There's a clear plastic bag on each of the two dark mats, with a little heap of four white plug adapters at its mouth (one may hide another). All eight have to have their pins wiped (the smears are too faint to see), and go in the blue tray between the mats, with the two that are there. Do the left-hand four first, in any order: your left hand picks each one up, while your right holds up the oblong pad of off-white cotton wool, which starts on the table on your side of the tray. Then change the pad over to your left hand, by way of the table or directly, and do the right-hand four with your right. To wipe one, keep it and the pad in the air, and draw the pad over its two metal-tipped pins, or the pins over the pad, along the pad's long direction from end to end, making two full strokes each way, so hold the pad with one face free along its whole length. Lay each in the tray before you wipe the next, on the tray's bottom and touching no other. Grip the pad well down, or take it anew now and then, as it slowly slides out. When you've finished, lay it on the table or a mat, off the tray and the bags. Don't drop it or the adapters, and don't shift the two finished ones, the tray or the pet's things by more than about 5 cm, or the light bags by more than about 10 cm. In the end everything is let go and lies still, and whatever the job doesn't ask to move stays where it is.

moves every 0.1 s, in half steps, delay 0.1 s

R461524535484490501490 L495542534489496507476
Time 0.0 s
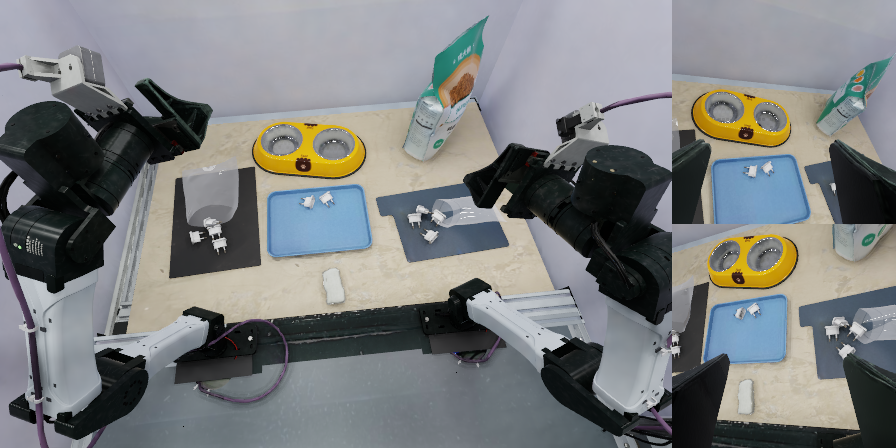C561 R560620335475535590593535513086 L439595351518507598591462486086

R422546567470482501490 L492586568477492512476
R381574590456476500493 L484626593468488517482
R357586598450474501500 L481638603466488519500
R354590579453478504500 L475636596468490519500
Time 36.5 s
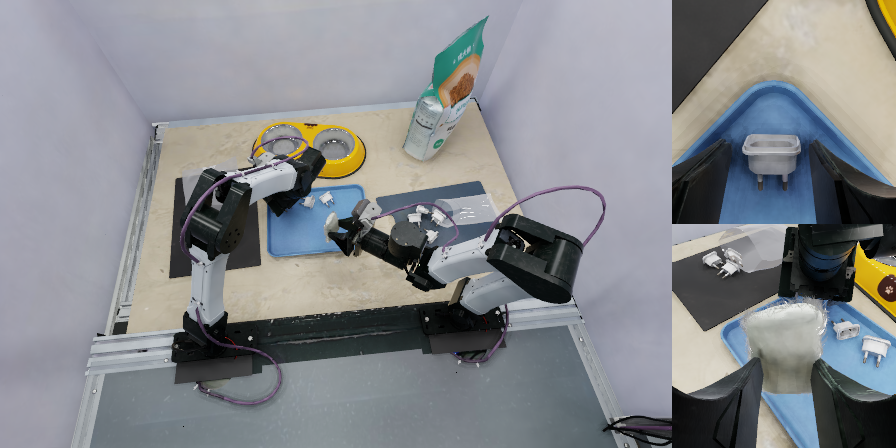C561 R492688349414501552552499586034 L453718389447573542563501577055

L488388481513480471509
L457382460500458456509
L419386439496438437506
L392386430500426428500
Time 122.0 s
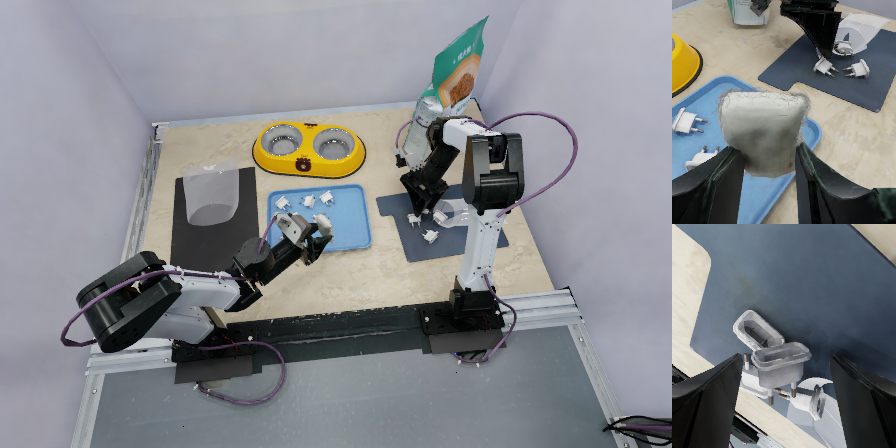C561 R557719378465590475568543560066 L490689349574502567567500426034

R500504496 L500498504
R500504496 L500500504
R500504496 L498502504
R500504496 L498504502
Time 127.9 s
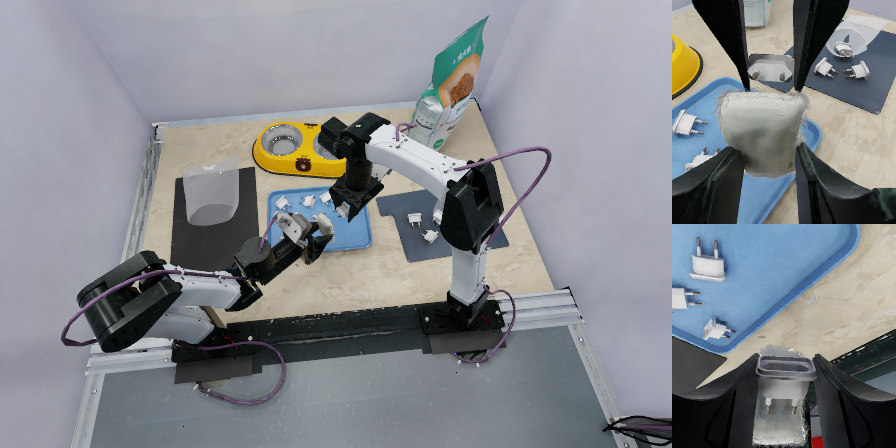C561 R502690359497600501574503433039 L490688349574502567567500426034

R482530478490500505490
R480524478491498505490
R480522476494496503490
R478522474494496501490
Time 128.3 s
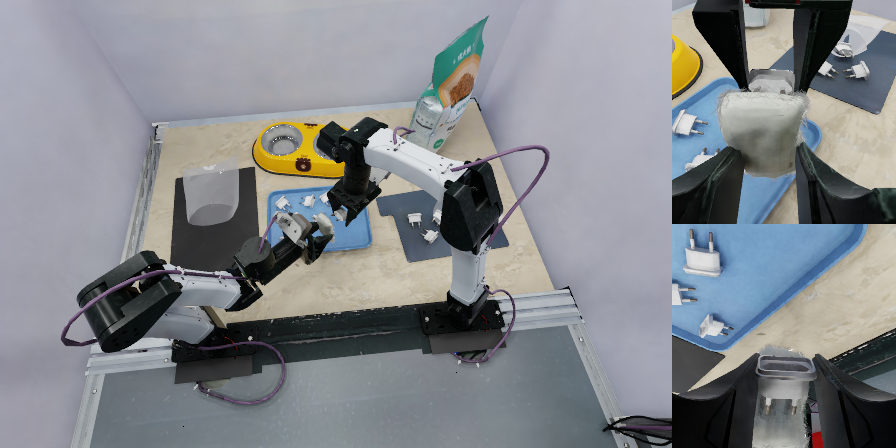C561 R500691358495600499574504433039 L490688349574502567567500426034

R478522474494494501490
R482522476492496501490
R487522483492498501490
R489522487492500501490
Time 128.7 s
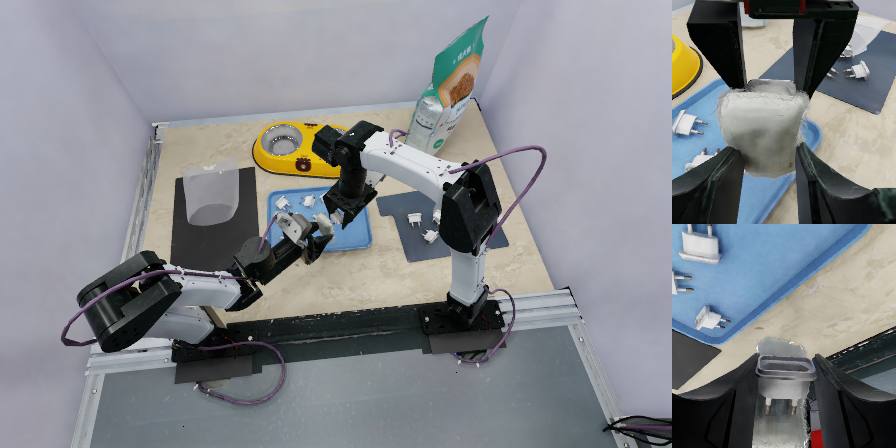C561 R498691356494600500576504435039 L490688349574502567567500426034

R491522487492500499490
R491522487494500499490
R491522487494500499490
R491522487494498499490
R495522490492498499490
R497520492494500499490
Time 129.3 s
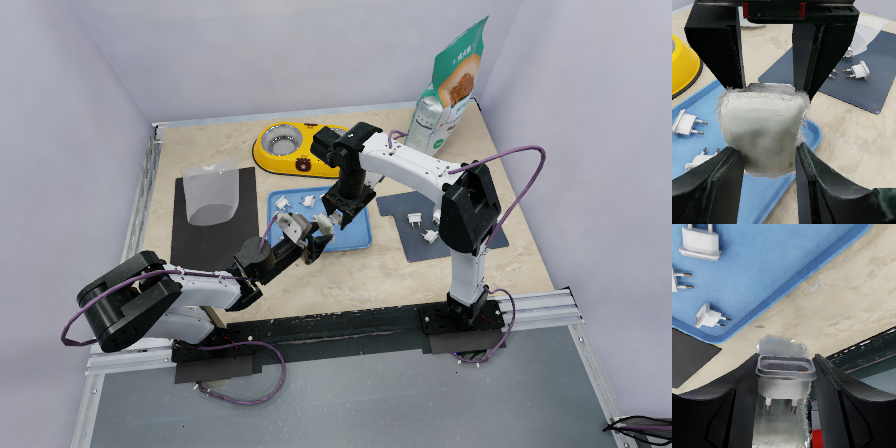C561 R497692355494600500576505435039 L490689349574502567567500426034

R499516494
R499510494 L502496502
R498504496 L502494502
L502494502
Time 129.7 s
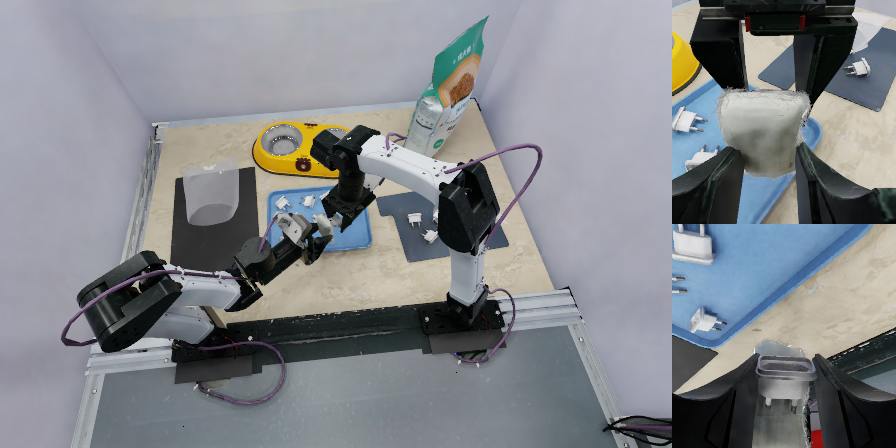C561 R497694354494600498576503435039 L490689349574503567568500426034

L502494502
L502494502
L502492500
L502494500
L502494500
L502494502
L502494502
L502494500
L502494502
L502494502
L502494502
L502494500
L502494500
R511492511500504502490 L502494502
R526488522500510502490 L502494502
R518444524511508513490 L502494502
R508400521522504524490 L502494502
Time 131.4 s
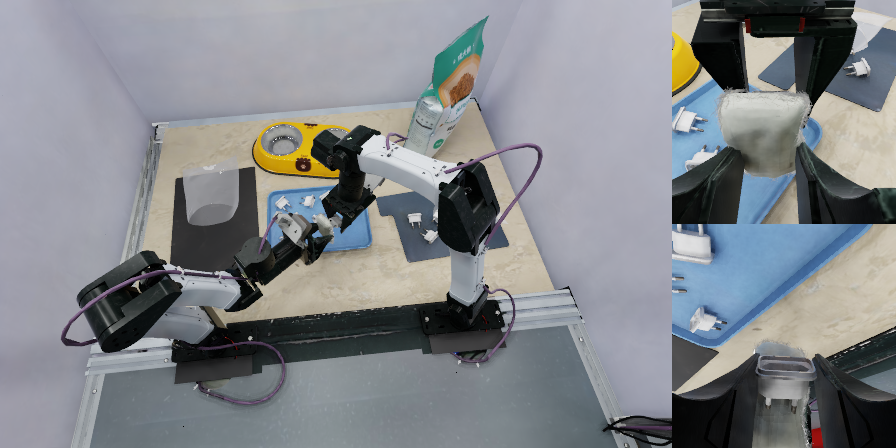C561 R497694354494600497576503435039 L490689349574503568568500426034

R503402516526500520490
R499416512525498516490 L498508500
R493442509517498512490 L498520498493500505490
R495462514514498505490 L496524498493500507490
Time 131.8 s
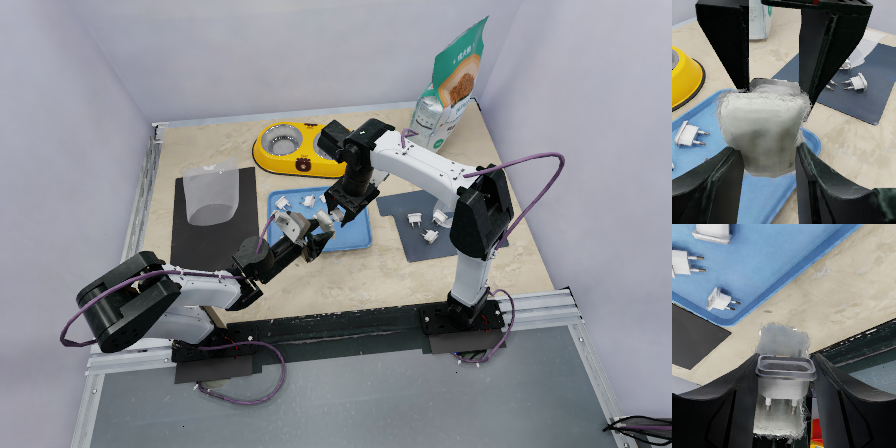C561 R497686355486599501574512434039 L491685350574497568568500426034

R497466514514498505490 L498524496493500507490
R497466514514498505490 L496524498493500507490
R497466514512500505490 L496520498493500507490
R497466514512500505490 L496516498495498506490
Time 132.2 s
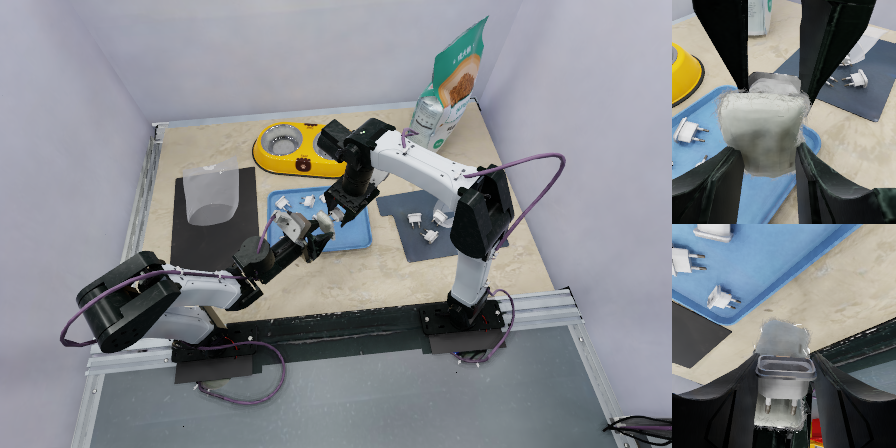C561 R497686355485599501574512434039 L491687350574499568568500426034

R497466514512500505490 L498510498
R499468514512500505490 L500504498
R505478512510500501490 L500494500
R511488509508502499490 L500490500
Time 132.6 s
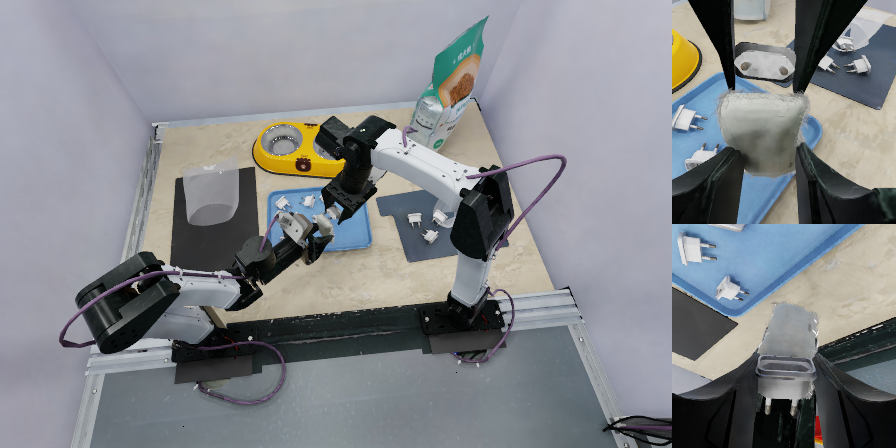C561 R495683355482598503574516435039 L490690349574504568568500426034

R509494509 L500490500
R509500509 L502490500
R509504507 L502490500
R506506505 L502490498
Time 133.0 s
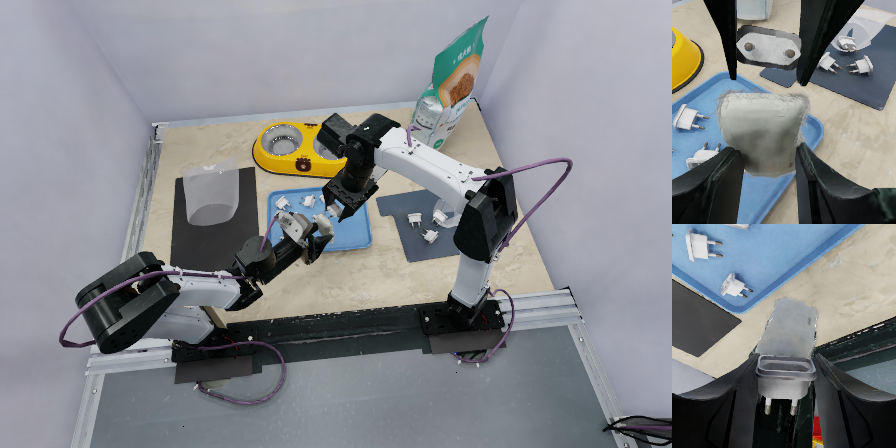C561 R496681355482598506574517435039 L490689350573504568568500427034

R504506502 L502492498
R502504500 L500496500
hold
hold
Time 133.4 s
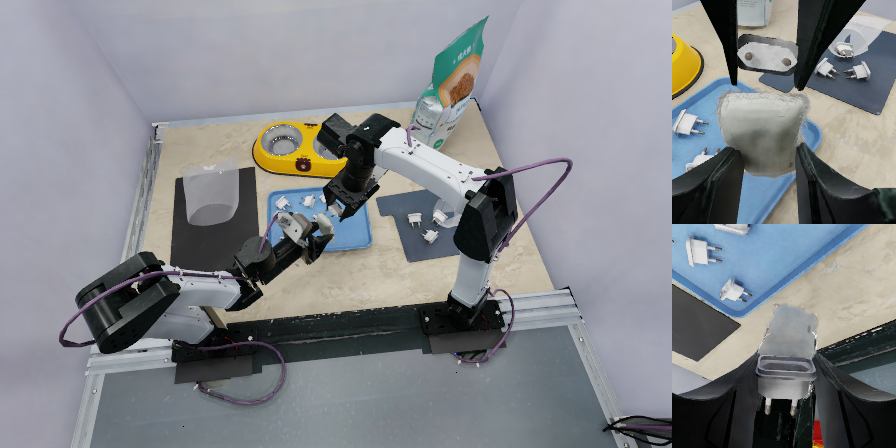C561 R496681356483598507574517435039 L491688349573502568568500427034

L498504500
L498506500
L498506500
L498506500
L498506500
L498506500
L498506500
L500506498
L500506498
L500504498
L498504500
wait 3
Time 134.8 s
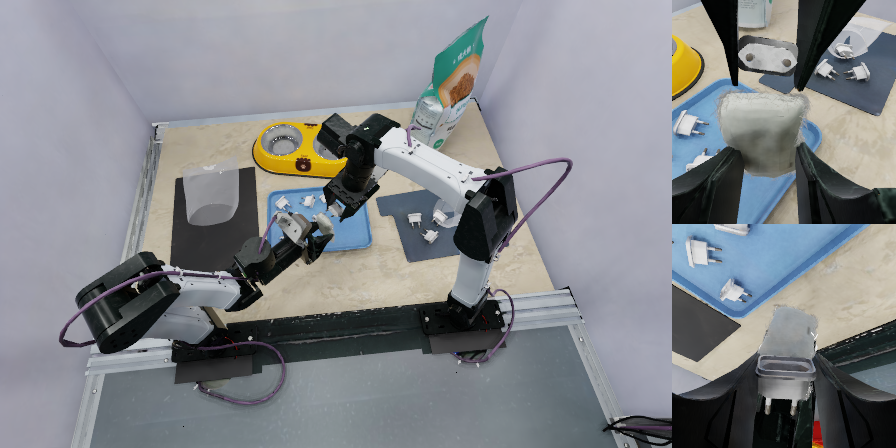C561 R496681356483598507574517435039 L490688349573501568568500427034

hold
hold
hold
hold
hold
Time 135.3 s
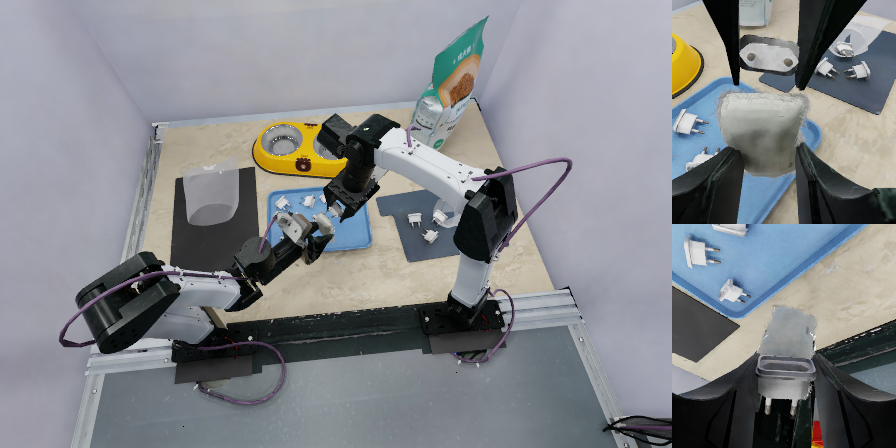C561 R497682355484598506574517435039 L490688349573502568568500427034

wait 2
R496500500
R492502497498500500490
R492502497
R494500499
R494500499
R494500499
R494500499
R494500499
R494500499
R494500499
R496500500
R496498502
R496494502
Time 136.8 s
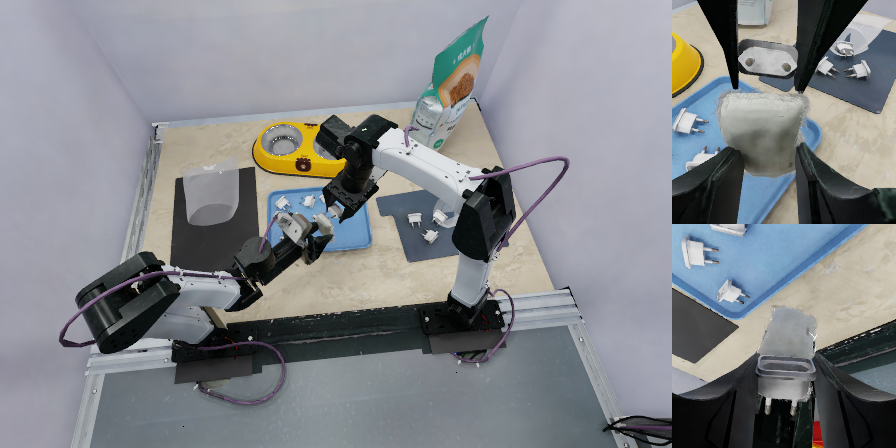C561 R496682355484599506575516435039 L490689349573502568568500427034

R498496502
hold
hold
hold
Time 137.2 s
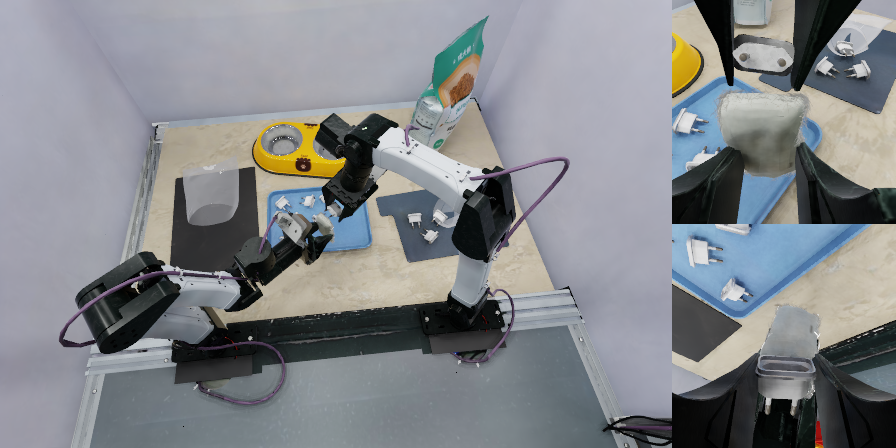C561 R496682356483598506574517435039 L490689349573502568568500427034

R502518498496500496490
R504534496493500491490
R507562495485500485490
R511586493480500478490
R513590489478500478490
R517596487478500476490 L502496502
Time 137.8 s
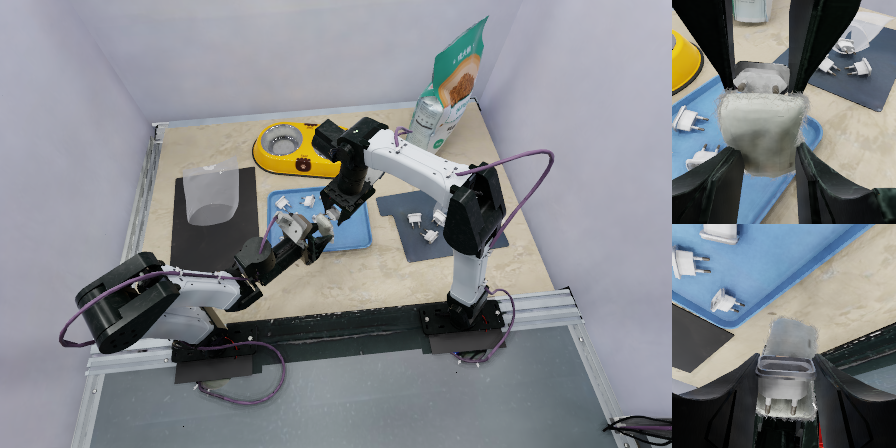C561 R495688356488599500575509434038 L490690349573505568568500427034

R521604488478500472490 L508476505507502493490
R521602488478500474490 L509466507509502489490
R521588490482500476490 L510472505507502491490
R519570492486500481490 L508482503505502494490
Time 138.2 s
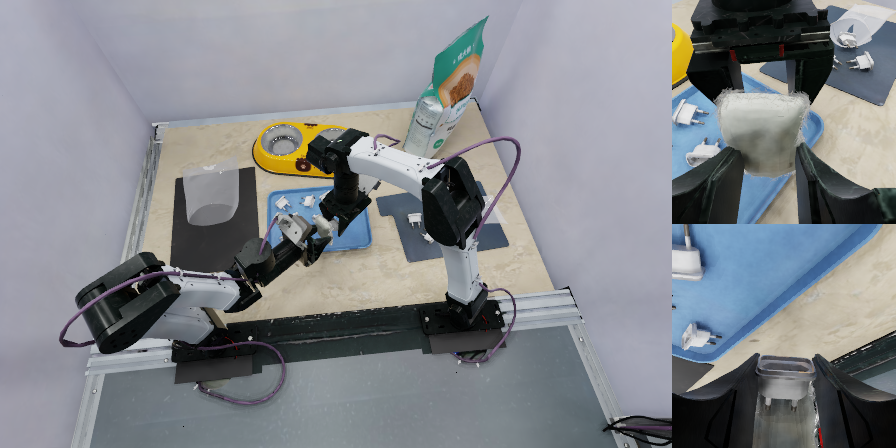C561 R496702355499599490575493434038 L490690349573504568568500427034

R514532495495500491490 L506490503
R512506497500500496490 L506492503
R510464499509500507490 L506494503
R506432501517500516490 L506494503
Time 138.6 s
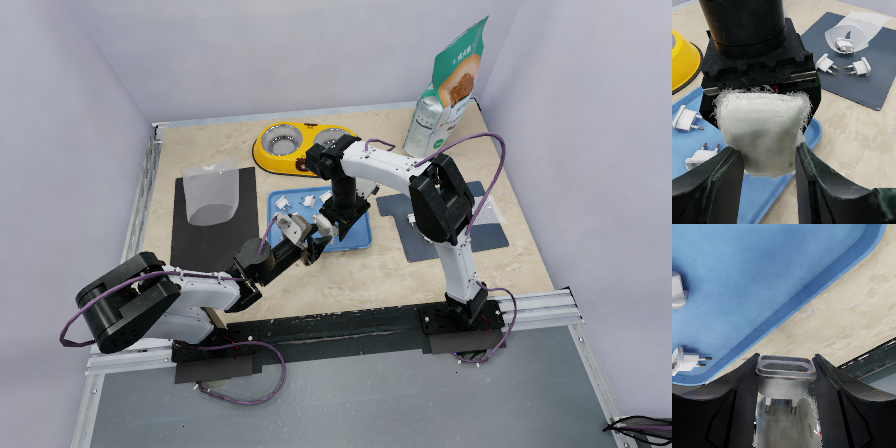C561 R496706354504599486575488435038 L490689349573503568568500427034

R504404502522500522490 L504494502
R498386502524500528490 L500504500
R493400493518498528490 L496526498493500507490
R489418489512498525490 L492540495489500513490
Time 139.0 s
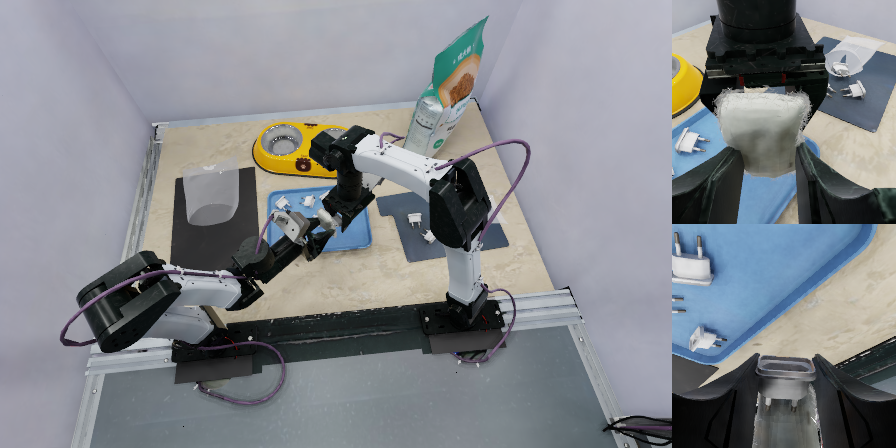C561 R498696357497600498575501434038 L491684350573495568568500426034

R493462489503498514490 L492538495489500511490
R495494490497498506490 L494534495491500511490
R499532490490498495490 L494522495495500506490
R503562488483498486490 L494512497
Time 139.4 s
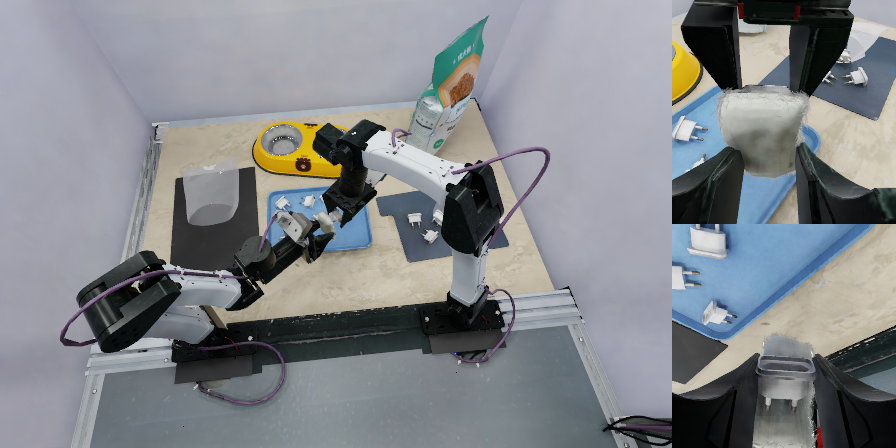C561 R497690356491600500575507434038 L491687350574500567567500426034

R503562490485498487490 L496506498
R507578489482498482490 L496502498
R509580487482498480490
R509564487485498485490 L498496500
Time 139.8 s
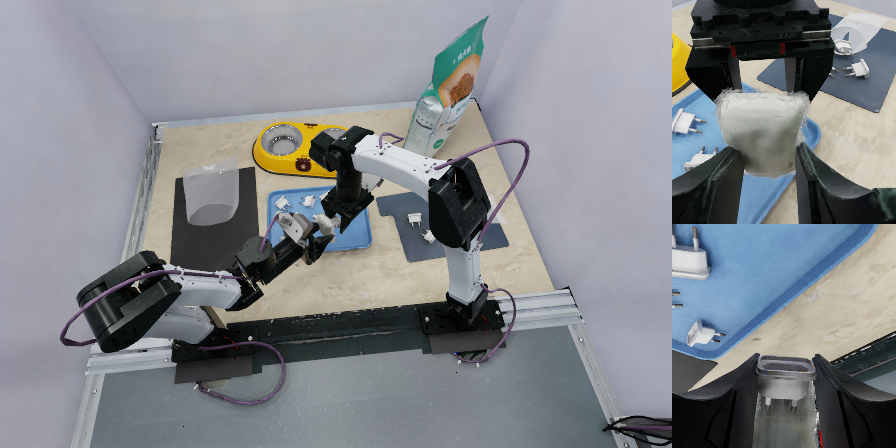C561 R497699356498600493575497434038 L491689349574503567567500426034

R509560487485498487490 L500494500
R509544489489500489490 L500490502
R507514491496498498490 L500490502
R505492492502498502490 L500492502
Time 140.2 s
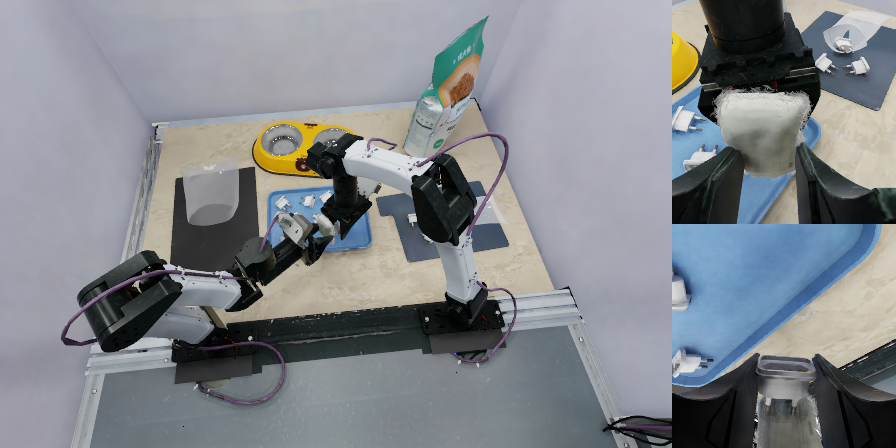C561 R497706355505599487574488434038 L491689349574503567567500426034

R500446496511498513490 L500492500
R498410498520498522490 L500496500
R496374500527498531490
R494358501531498535490
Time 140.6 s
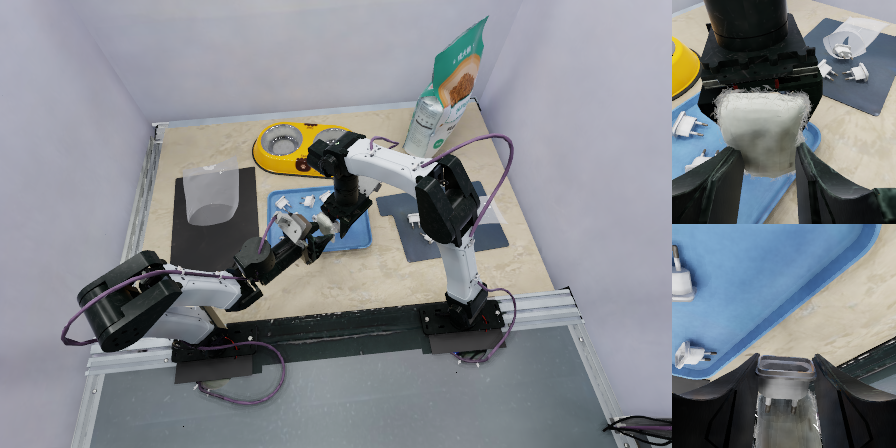C561 R497701355500600491575494434038 L491688349574500567567500426034

R496382500525498530490 L500506500
R496412500520498522490 L500508500
R496448500513498513490 L500508500
R496468498507498509490 L500508500
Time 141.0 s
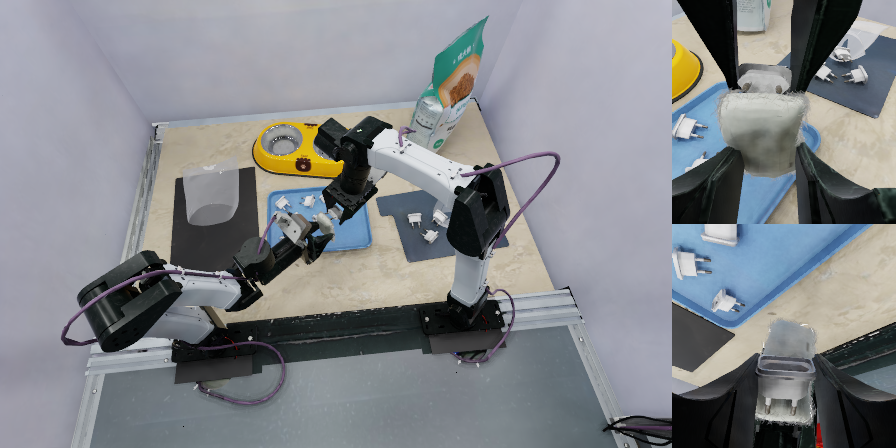C561 R496685356487599503574512434038 L491687349574500567567500426034

R498478498505498507490 L500506500
R500480498505500507490 L500508500
R500480500505500507490 L500506500
R500480498506500505490
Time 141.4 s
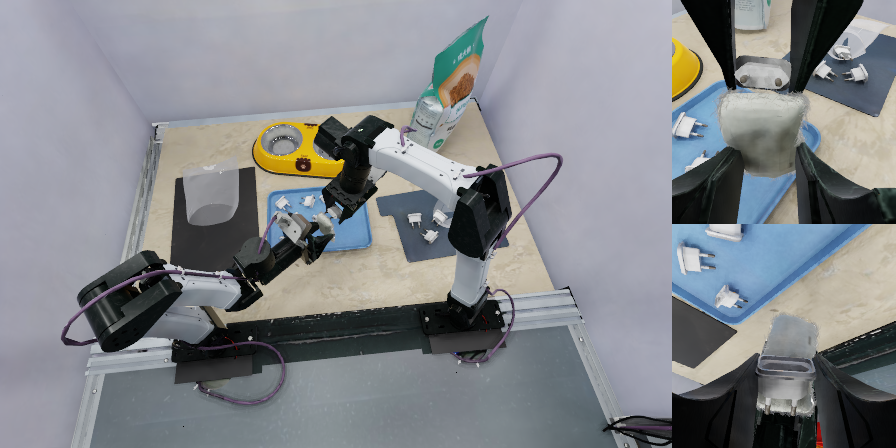C561 R496684356486599504574513434038 L491688349574500567567500426034

R502482498
R500490498
hold
hold
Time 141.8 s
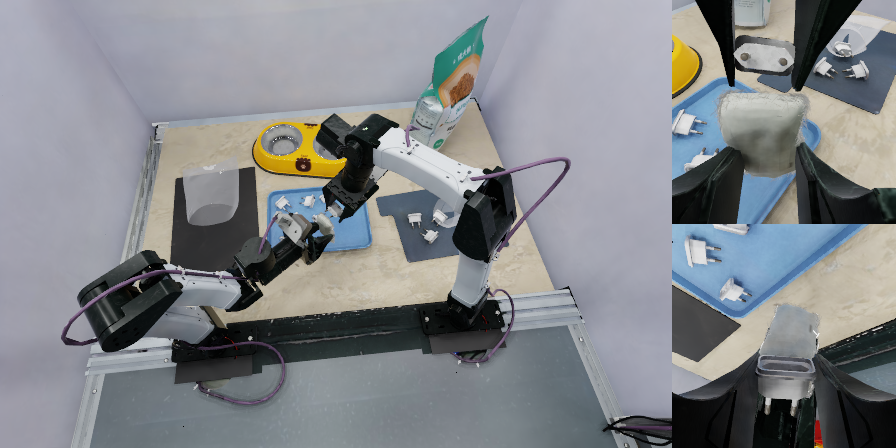C561 R496682355483598506574517435038 L491689349574502567567500426034

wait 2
R502506500498498500490
R504508500
R504508500
R504508500
R504508500
R504508500
R504508500
R502508498
R502506498
R500504500
hold
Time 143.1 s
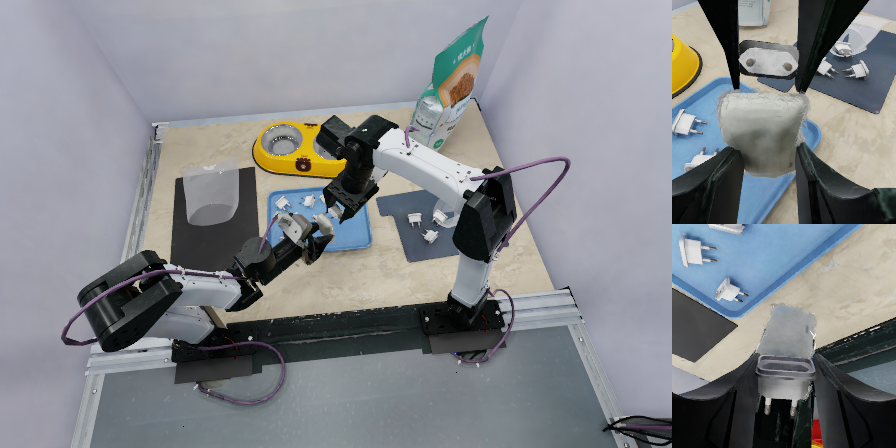C561 R496682355484599505575516435038 L491689349574502567567500426034

hold
hold
hold
hold
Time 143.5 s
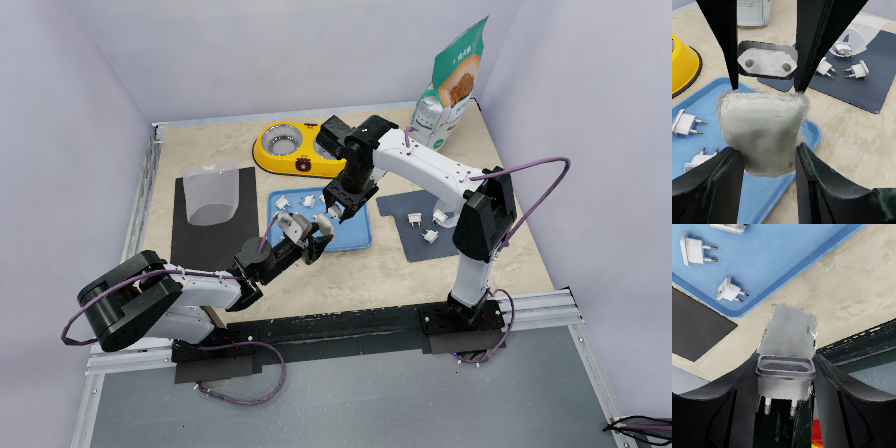C561 R496682355483598505575516436038 L491689349574502567567500426034

R502500502
R502498504
R502498504
R502498504
R502498504
R502498504
R502498504
R502498504
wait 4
R500514498496500496490
R502530498493500491490
R504560496485500485490
